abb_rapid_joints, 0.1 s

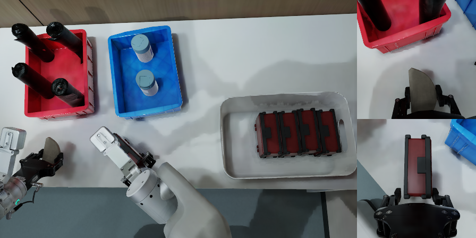R joints 74 21 -96 -67 79 44 -1, 536 -9 61, 30 35 -89, 76 -65 0, 56. L joints -66 46 92 -87 -102 22 33, 555 222 66, 60 -10 -79, -16 -99 0, 45. Camera 459 -194 861, 25 10 -96, 4 -100 -9
T_ROB_R: MoveAbsJ [74.1,21.4,-95.8,-67.1,79.2,44.4,-1.0], vmax, fine, tool0;
T_ROB_R: g_MoveTo 56.1;
T_ROB_L: MoveAbsJ [-66.4,46.3,92.1,-86.7,-101.8,21.5,32.6], vmax, fine, tool0;
T_ROB_L: g_MoveTo 45.2;

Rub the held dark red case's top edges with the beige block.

T_ROB_R: MoveAbsJ [74.1,21.4,-95.8,-67.1,79.2,44.5,-1.0], vmax, fine, tool0;
T_ROB_R: g_MoveTo 58.2;
T_ROB_L: MoveAbsJ [-66.1,46.4,91.5,-86.7,-101.5,21.4,32.8], vmax, fine, tool0;
T_ROB_L: g_MoveTo 34.9;
